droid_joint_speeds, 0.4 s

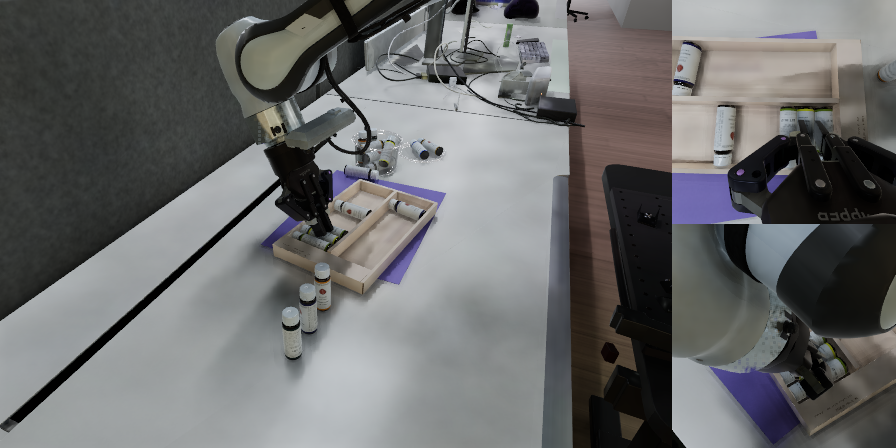R joints 4 68 3 -59 5 100 17, 636 96 42, -45 9 -89, 21 98 0, 16. Camera 371 687 478, 31 -77 -55, -93 -37 0

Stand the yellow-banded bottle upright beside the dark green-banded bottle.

[-0.05, -0.03, -0.01, -0.07, 0.00, 0.03, -0.05, 0.70]
